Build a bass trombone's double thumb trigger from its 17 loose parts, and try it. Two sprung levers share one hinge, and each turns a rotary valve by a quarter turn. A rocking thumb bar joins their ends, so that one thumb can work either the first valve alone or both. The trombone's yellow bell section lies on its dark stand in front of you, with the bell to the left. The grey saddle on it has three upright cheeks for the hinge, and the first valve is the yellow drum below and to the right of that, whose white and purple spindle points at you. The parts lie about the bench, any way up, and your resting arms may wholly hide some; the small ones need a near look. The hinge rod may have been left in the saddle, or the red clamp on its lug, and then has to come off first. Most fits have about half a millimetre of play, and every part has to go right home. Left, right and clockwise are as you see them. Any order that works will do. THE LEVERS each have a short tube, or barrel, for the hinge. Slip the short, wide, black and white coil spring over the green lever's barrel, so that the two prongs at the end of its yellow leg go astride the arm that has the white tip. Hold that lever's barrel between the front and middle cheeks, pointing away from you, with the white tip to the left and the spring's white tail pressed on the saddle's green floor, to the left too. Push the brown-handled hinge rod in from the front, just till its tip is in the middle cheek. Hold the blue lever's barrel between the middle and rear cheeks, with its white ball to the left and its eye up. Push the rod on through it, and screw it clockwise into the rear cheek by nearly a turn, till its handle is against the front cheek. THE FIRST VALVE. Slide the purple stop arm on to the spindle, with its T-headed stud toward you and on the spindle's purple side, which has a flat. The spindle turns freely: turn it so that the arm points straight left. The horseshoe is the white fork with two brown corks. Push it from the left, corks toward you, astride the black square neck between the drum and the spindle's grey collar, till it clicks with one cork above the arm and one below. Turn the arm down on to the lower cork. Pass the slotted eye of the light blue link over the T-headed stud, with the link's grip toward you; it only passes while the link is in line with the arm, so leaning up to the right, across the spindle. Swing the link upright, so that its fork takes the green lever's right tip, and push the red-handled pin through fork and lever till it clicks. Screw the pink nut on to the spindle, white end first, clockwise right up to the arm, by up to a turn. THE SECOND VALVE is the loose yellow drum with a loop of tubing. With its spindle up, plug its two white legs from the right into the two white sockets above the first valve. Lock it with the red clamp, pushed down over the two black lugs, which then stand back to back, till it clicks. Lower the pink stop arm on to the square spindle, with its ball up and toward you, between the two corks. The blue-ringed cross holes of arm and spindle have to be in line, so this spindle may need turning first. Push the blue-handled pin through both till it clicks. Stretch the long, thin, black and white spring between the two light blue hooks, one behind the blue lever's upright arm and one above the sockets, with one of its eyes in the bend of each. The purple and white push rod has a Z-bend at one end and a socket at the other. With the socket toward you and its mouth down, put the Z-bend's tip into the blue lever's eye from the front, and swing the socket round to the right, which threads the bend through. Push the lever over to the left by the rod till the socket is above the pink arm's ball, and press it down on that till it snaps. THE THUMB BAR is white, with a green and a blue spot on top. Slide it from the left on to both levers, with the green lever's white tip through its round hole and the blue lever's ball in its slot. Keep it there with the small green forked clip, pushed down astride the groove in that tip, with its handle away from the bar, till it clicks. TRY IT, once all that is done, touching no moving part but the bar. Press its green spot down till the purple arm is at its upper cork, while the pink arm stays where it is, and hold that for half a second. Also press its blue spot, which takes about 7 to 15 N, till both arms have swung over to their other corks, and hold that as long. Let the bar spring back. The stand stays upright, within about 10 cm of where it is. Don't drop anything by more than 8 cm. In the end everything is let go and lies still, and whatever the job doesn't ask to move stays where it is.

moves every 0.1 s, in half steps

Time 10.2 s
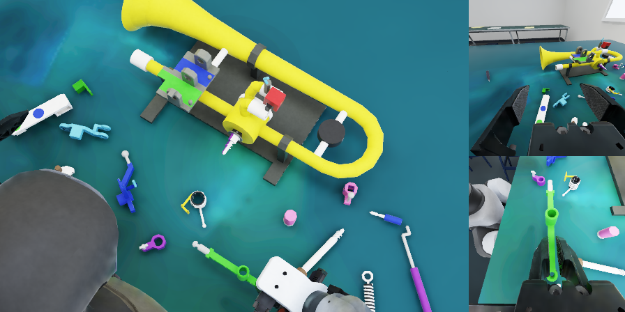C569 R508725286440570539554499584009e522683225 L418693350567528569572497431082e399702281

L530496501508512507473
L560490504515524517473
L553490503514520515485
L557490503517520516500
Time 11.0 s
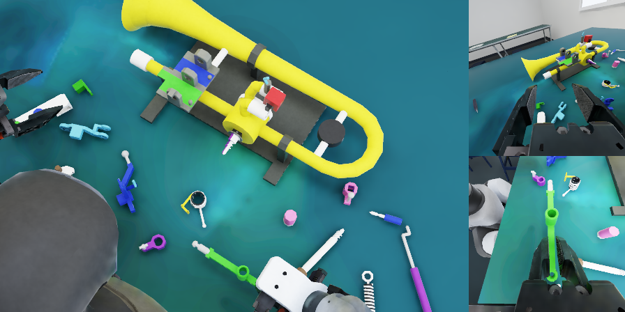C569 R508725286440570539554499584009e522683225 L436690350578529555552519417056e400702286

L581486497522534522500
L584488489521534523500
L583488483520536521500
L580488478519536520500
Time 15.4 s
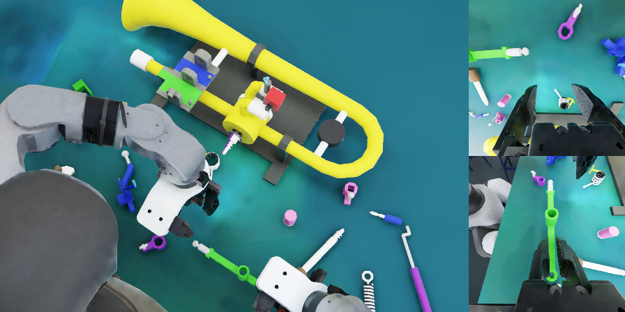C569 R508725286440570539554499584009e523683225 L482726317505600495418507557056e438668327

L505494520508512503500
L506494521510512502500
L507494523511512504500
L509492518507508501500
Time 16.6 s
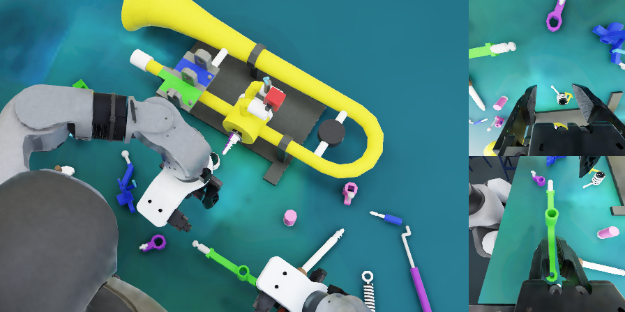C569 R508725286440570539554499584009e523683225 L482726320501600500422501563056e440667327

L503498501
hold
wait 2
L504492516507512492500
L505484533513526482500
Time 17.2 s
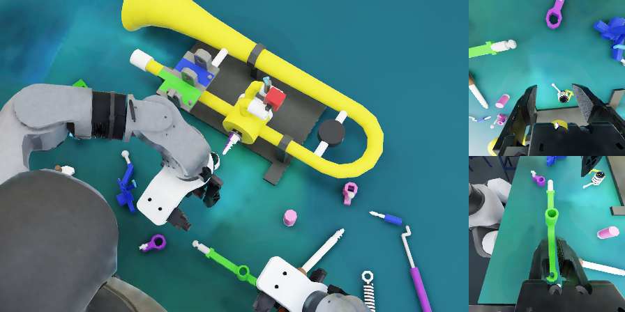C569 R508725286440570539554499584009e523683225 L483725322505600501425503566056e440666327

L505478547520534477500
L505478549520536477500
L507484546517532480500
L506492544515526486500
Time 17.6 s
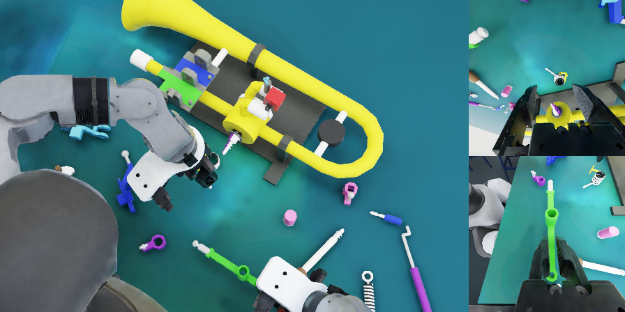C569 R508725286440570539554499584009e523683225 L484722330520598509441505580056e436664328

L505496536513518489500
L504504530509508496500
L504512521
L503516514502498504500
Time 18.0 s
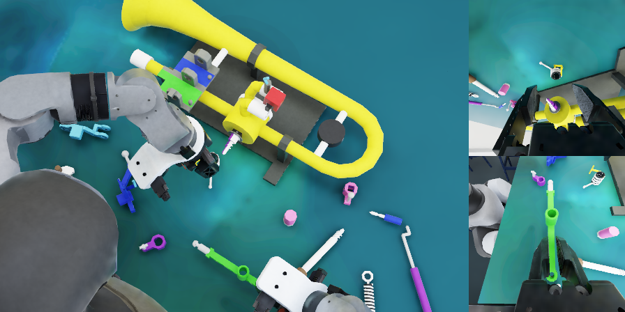C569 R508725286440570539554499584009e523683225 L486723334524596512446503584056e436664328

L499518512
L498520510
L499520512502496504500
L498518510
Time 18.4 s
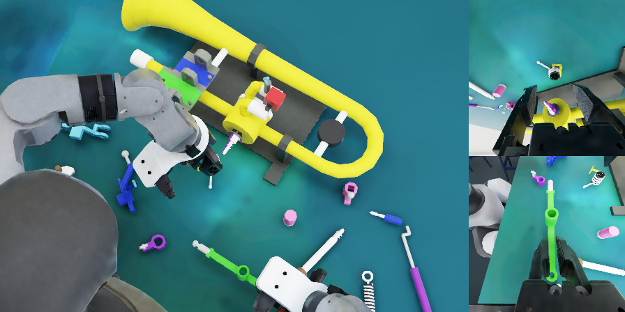C569 R508725286440570539554499584009e523683225 L487725336523597513445502583056e438665328

L495514507
L494508505
L494506501
L496506500
L495506503
L495506503
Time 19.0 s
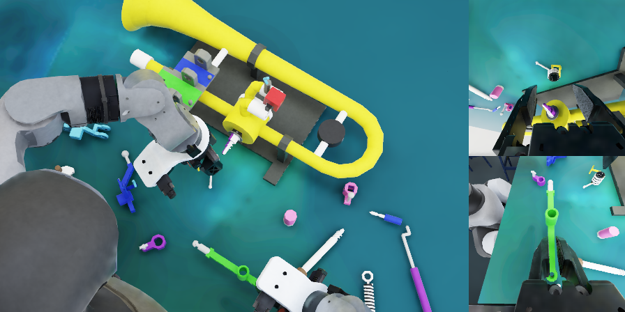C569 R508725286440570539554499584010e523683225 L487726336522597513444502583056e438665327

L496504502
L496502502
hold
hold
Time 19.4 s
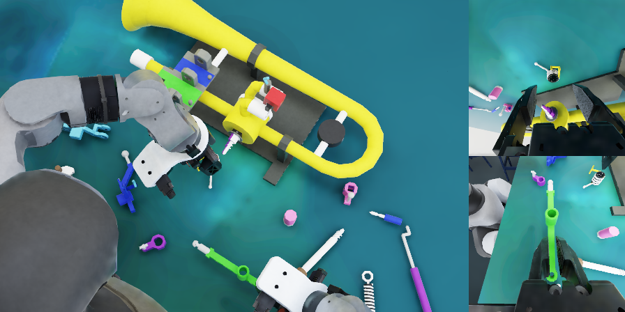C569 R508725286440570539554499584010e523683225 L486726336522597513444502583056e438666327

hold
hold
L504518504500500500481
L509536509502500499481
L512544510502500499490
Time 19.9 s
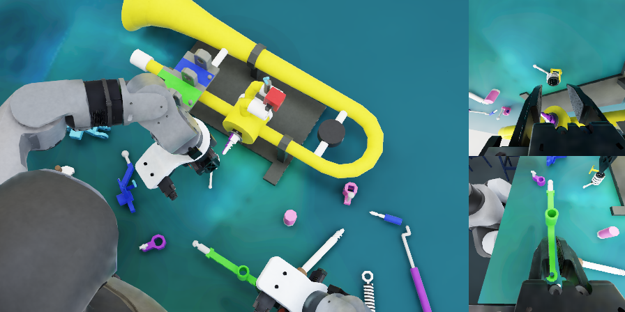C569 R508725286440570539554499584010e523683225 L487730337522597513444502583038e440667327

L512540510
L510534511
L507530510
L504518504
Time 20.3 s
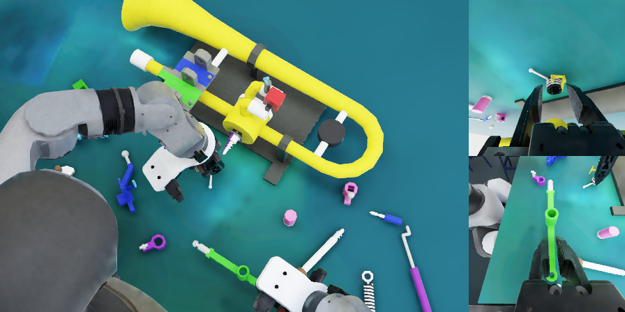C569 R508725286440570539554499584010e523683225 L488736338522597513444502583037e442670326

L501508502
L502502499500500500472
L504500498500500500472
L501500497500500500485
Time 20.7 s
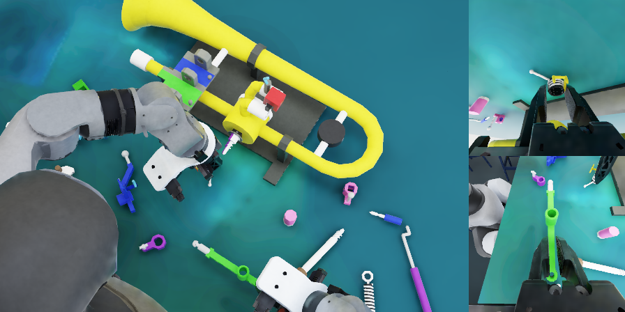C569 R508725286440570539554499584010e523683225 L488737338522597514443501582025e443670325

L503500496500502500485
L503500496500502500485
L500478500
L499456498
L501438497
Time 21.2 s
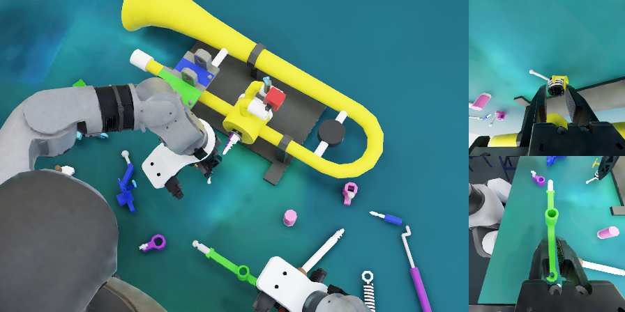C569 R508725286440570539554499584010e523683225 L488733338521597514444501583025e442669326

L503434496
L506452499
L509470504
L508482507
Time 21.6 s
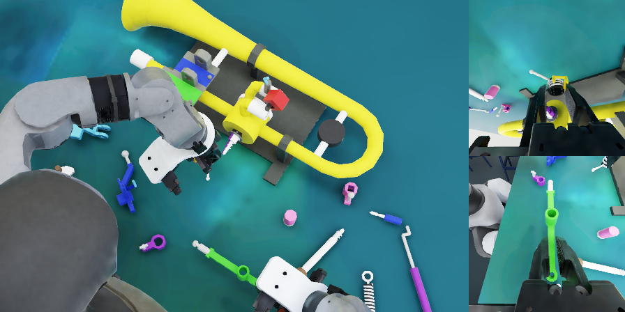C569 R508725286440570539554499584010e523683225 L488727338521597513444501583025e441665327

L504490503
L504492503
L504492503
L503494501
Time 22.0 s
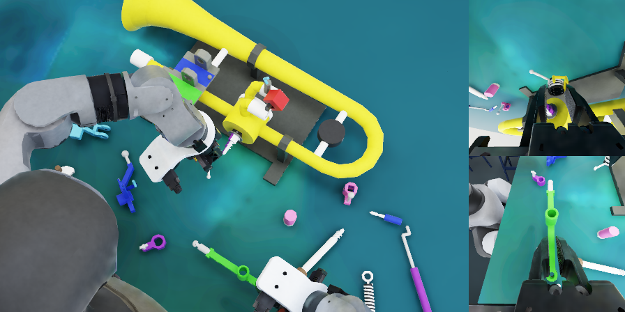C569 R508725286440570539554499584010e523683225 L488726338522597514444501583025e441665327

L502496499
hold
hold
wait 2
L505484479488492490490
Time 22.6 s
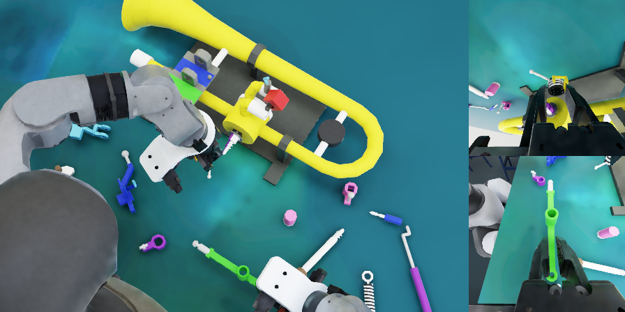C569 R508725286440570539554499584010e523683225 L489726338522597514444501583025e441665327

L512466456477486480490
L518456437468482471490
L521454429465484471490
L522452428465484471490
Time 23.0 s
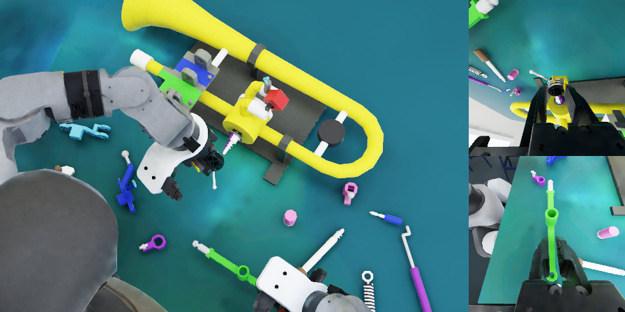C569 R508725286440570539554499584010e523683225 L491718330536593501436523573025e433665328

L522450428464482469490
L523450430462482470490
L521448431463482471490
L521446436463482471490
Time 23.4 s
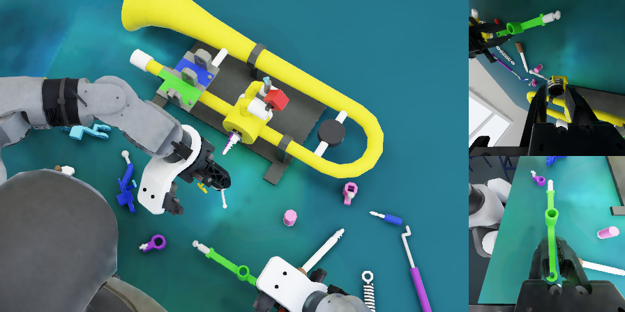C569 R508725286440570539554499584010e523683225 L494709318552585488435548558025e427667328

L519446439462480474490
L518442446462480477490
L516440452460482478490
L512440461458482483490e484522495
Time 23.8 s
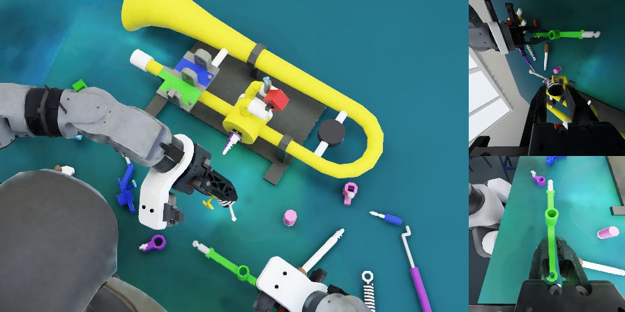C569 R508725286440570539554499584010e523683225 L497700310564573477436568537025e422669328

L510440466456482484490e488520495
L511436472455482487490
L508436476454484489490
L505438479453482492490
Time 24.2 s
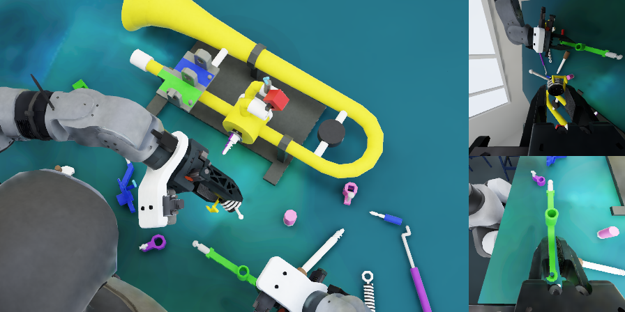C569 R508725286440570539554499584010e523683225 L499688305572561468439578511025e421671327

L504440480453484492490
L503440483452484493490
L500440487452484493490
L492442488453486495490
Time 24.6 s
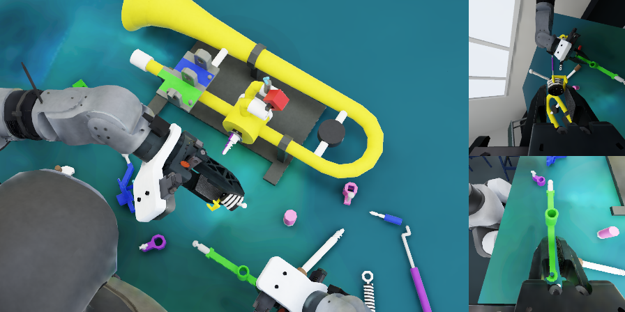C569 R508725286440570539554499584010e523683225 L499678303578548460442580483025e419671327

L488442490453486495490
L483444493451488496490e485516492
L479446495451488496490e483518493
L476446496453490495490
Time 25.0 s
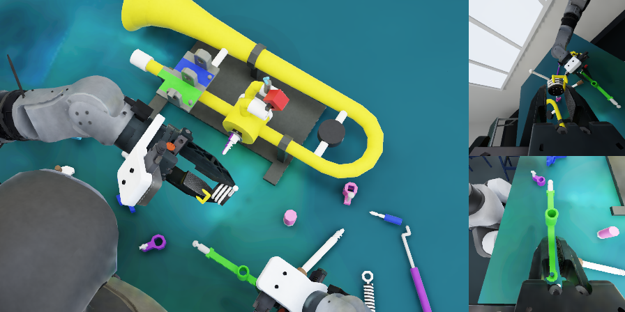C569 R508725286440570539554499584010e523683225 L497668302582534455446572457025e416673326

L474446497453490495490
L471450501453492495490
L467452501452492493490
L463456503451494491490
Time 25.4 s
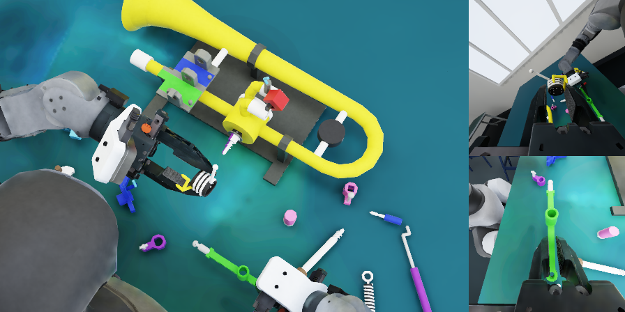C569 R508725286440570539554499584010e523683225 L491659302586519452451558435025e411674324

L460460505451496491490
R483478515506498513491 L459464507453498488490
R468456530511494526491 L457468508455498487490
R468460525509496527491 L469476504471500488490
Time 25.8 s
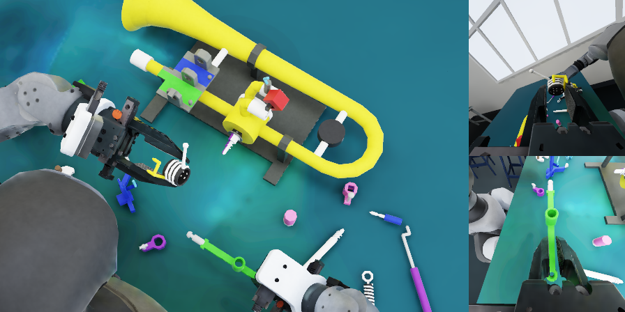C569 R505721290435564541552499585010e523684227 L484654304587500452456541420025e404678319

R463458525508496530491 L467478505471500488490e479526475
R457452530510496533491 L462478508466500486490
R465460524509496527491 L470484506472500489490
R462460523508494530491 L471486510471502488490
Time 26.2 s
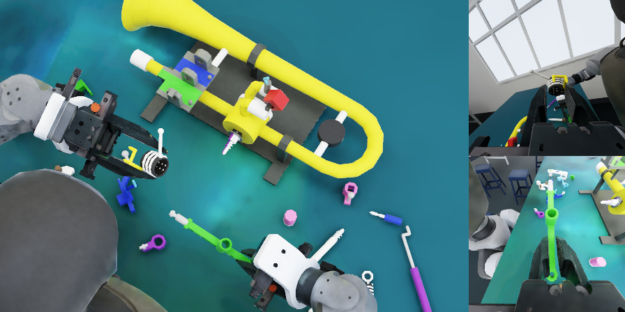C569 R500713295425550543550502586010e524687230 L479650305587486453458529414025e400682315

R459452530510494533491 L468490516467502488490
R466460526509496527491 L474496515470502490490
R466460521507496528491 L479500524470502490490
R459452530509494531491 L480508532463504489490
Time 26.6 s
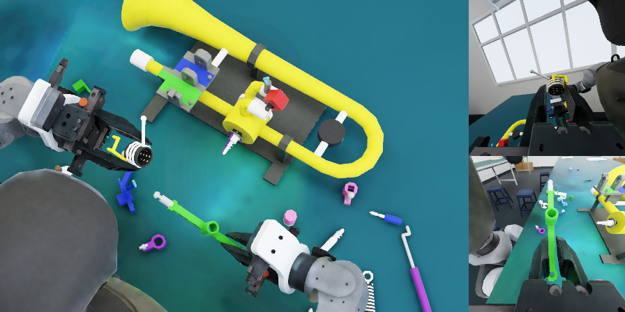C569 R494706300417534543547504588010e523690234 L475650309585473456458516410025e398685311

R465458524509494527491 L486510530470502493490
R463458525507494528491 L484510530470502493490
R460450531510494533491e498516532 L481514534464504491490
R468458525509496527491 L483514529470504493490
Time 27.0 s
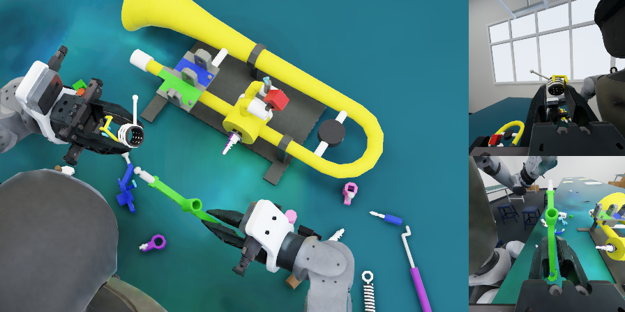C569 R488698305411517542544506590010e523693240 L472651315583460461458501409025e398689308

R470464520506496526491 L487514527472504494490
R471464521508496525491 L487514524470504495490
R470460524508494525491 L487514527470504493490
R479474515504496518491 L489512519478504496490
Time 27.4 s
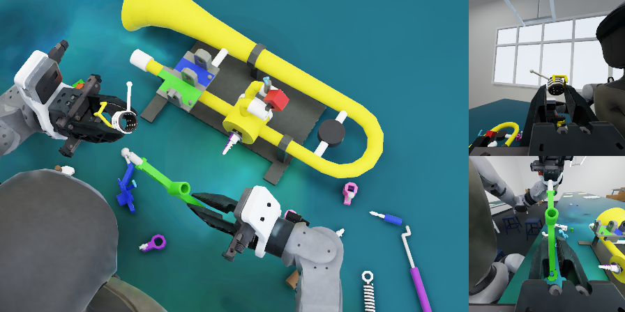C569 R483692309409503541541507591010e522696244 L469652320581451466456489411025e399691306

R481478512503496514491 L496510509486502498490
R483480511504496513491 L498510501492502502490
R484478513504496513491 L499508498
R485482510504498512491 L501508497
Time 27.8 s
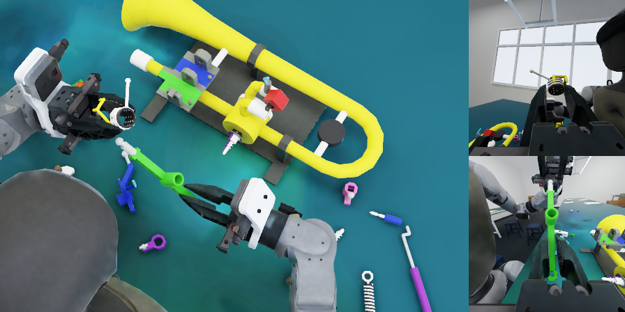C569 R481689311408496540539507592010e521697247 L469653321580450467455487411025e399691306

R487484509503498510491 L501508497
R487486506502498508491 L501508497
R487484506502496508491 L501506497
R487486506503496510491
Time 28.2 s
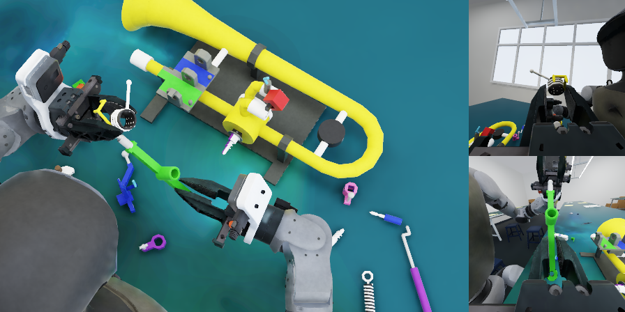C569 R480688313408493539539508592010e520698249 L469653321580450468455485412025e399691306

R489486505504496509491
R492490502503498505491
R494492501
R493492499
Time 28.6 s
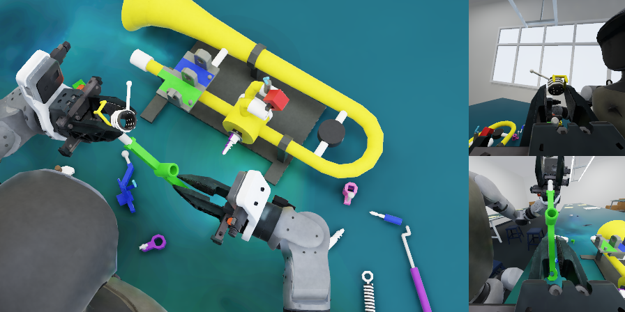C569 R479687313409491539539508592010e520698250 L469654320580450468455485412025e398691306

R495492498
R495492498
R495494498
R497496499
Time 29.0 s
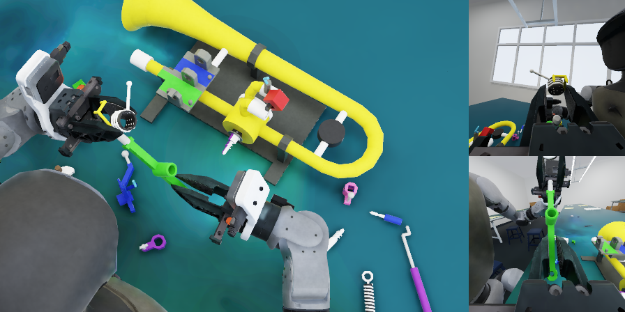C569 R479686313408490539538508592010e520698250 L469654320580450468455485412025e398691306

hold
hold
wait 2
L511512495507490496490
L521524489513482494490
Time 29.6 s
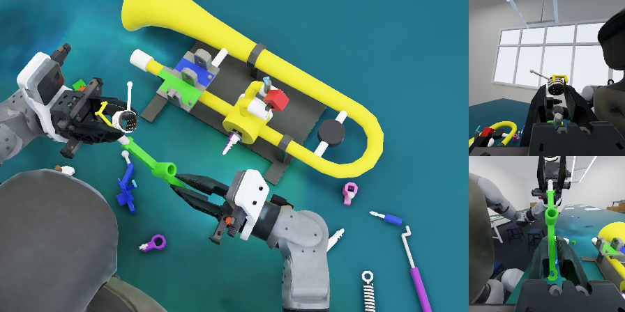C569 R479686313408489538538508592010e520698250 L470655320581449470458486410025e399693305

L530536483512486496490
L531540482509494500490
L533544481
L533546481
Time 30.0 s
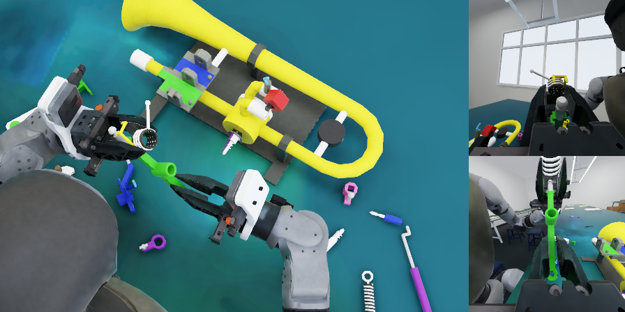C569 R479686313408489538538508592010e520698250 L475661317581449471462490408025e403698302

L533546481
L530542483
L524532486
L518526487502502504490
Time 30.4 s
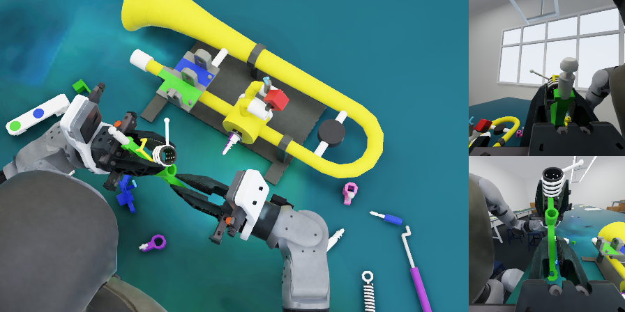C569 R479686313408489538538508592010e520698250 L479668315582450471462490408025e406701299

L516522487499504503490
L514520488
L513518489
L509512491
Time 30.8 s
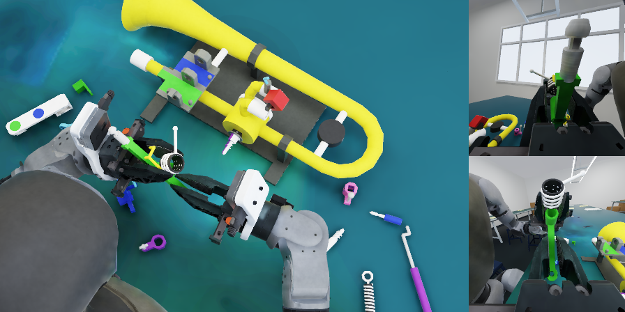C569 R479686313408489538538508592010e520698250 L481671314582451471461489408025e408702299

L509510491496506502490
L511510490495508503490
L513512489492510502490
L509508491494508501490
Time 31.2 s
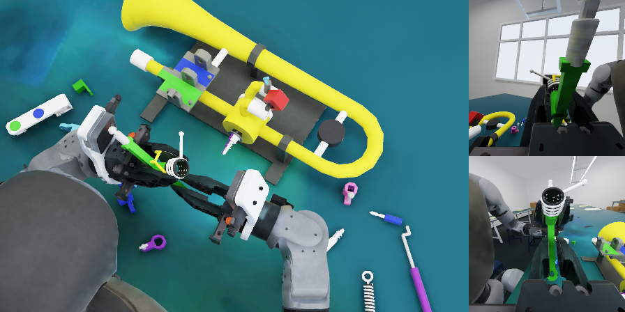C569 R479686313408489538538508592010e520698250 L483673313582451470459486410025e408703298

L505504493496506500490
L504500494
L504500494
L504498494
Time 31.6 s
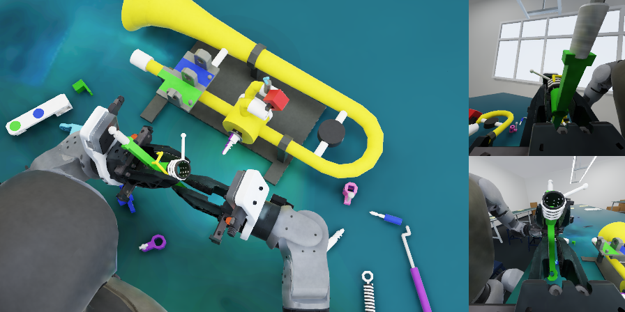C569 R479686313408489538538508592010e520698250 L483673313582451470458485410025e409703298

L504498494
L503498496
hold
hold
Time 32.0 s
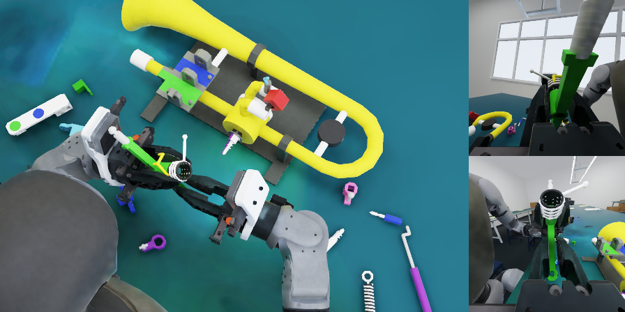C569 R479686313408489538538508592010e520698250 L484673312581451469457485411025e409703299

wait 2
L497502499507502505490
L494506501512504510490
L492508502512504510490
L491506504507500505490
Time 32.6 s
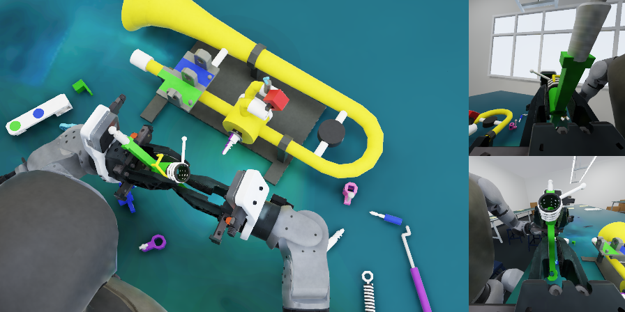C569 R479686313408489538538508592010e520698250 L483674312582456465455487411025e408701300

L490506507
L490508507
L488510508
L500500500500500500490
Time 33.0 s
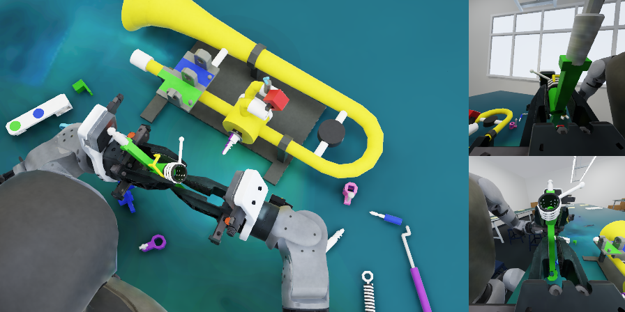C569 R478687313408490538537509592010e520698250 L482674312582456464455488412025e407701300

L500500500
hold
hold
hold
L502502504500496504490
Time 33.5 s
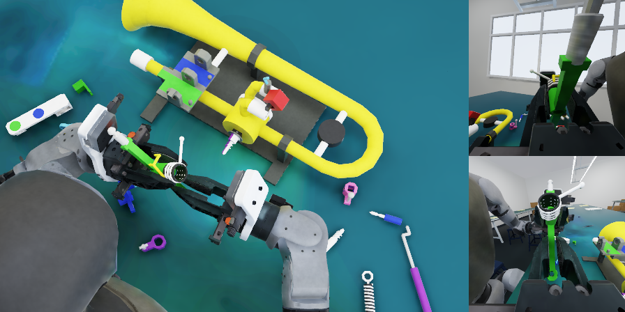C569 R479686313408490538537509592010e520698250 L482674312582456464455488412025e408701300

L504502507499494507490
L501504506499494507490
L498506505
L497506504
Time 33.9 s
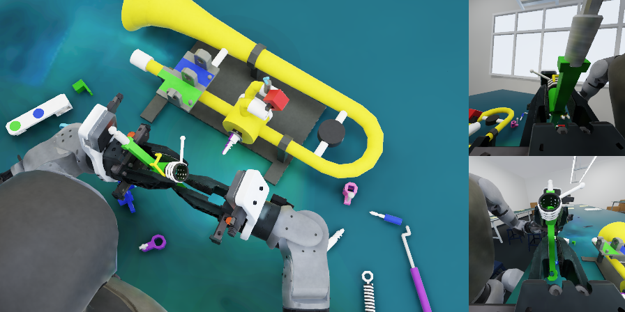C569 R479686313408489538538508592010e520698250 L483674312584457465457487411025e407701300

L496506506
L493510508
L488512508
L487514509
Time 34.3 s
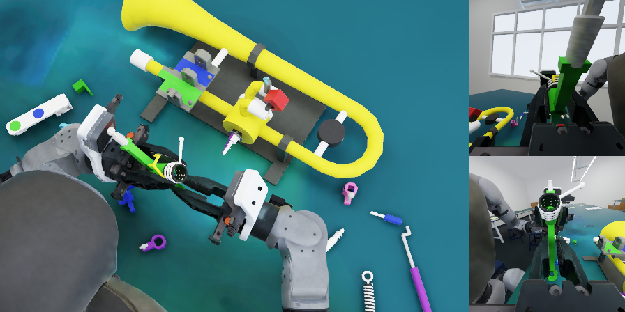C569 R478687313408490538537509593010e520698250 L482674312583458465456487411025e407701300

L500500500500500500490
R503496501 L500500500
R503496501 L502500499
hold
